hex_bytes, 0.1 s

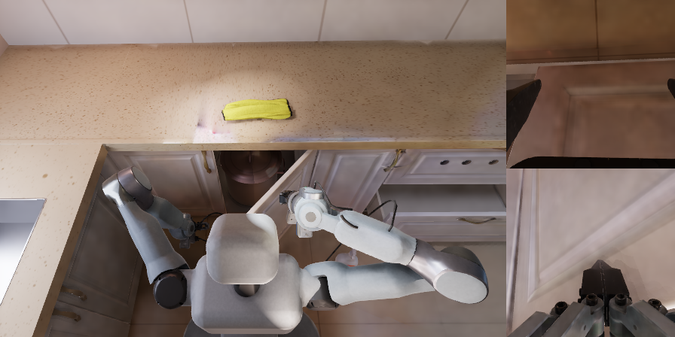R 98 942 523, -16 75 64, -99 -13 -10, 0. L -312 1406 594, 2 90 43, -100 0 4, 101. Camera 1532, -2 83 55, 100 2 0

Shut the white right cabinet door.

88E73A759837820813FFF7CF8048067FA7E27FD018
